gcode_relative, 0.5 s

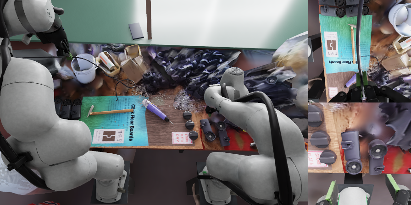R 319 -313 194, -17 -3 -99, 19 -98 0, 87. L 441 450 537, -1 1 -100, 98 18 -1, 5. Camera -120 40 1146, 48 2 -88, 2 -100 -1

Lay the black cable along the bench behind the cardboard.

T1 G91 G1 X0.0 Y0.0 Z0.0 A0.0 B0.0 C0.0 S87.6
T2 G91 G1 X46.6 Y25.6 Z-14.3 A-0.1 B-0.2 C0.1 S0.1
